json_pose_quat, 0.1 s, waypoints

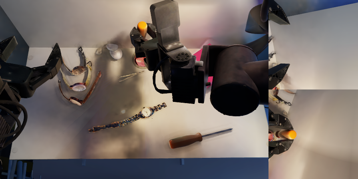R 529 -45 174, 80 26 -54, 33 -94 3, 29. L 484 218 195, 95 -17 -27, -18 -98 -1, 103. Camera 152 -1 703, 36 -4 -93, -1 -100 4
{"right": {"position": [0.529, -0.045, 0.174], "rotation": [0.067, -0.863, -0.156, -0.476], "gripper": 0.029}, "left": {"position": [0.484, 0.218, 0.195], "rotation": [0.049, 0.794, -0.073, 0.602], "gripper": 0.103}}

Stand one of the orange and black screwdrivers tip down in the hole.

{"right": {"position": [0.533, -0.045, 0.168], "rotation": [0.067, -0.864, -0.160, -0.473], "gripper": 0.000}}
